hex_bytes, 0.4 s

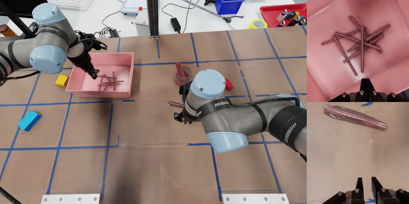R 117 618 181, 0 100 -1, 100 0 2, 16. L -316 566 397, 0 100 0, 85 0 -53, 0. Camera 704, -5 91 41, 100 5 0

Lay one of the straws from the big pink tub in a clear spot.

7FD7FB8008047F97F6D048098117FD800800800FEB
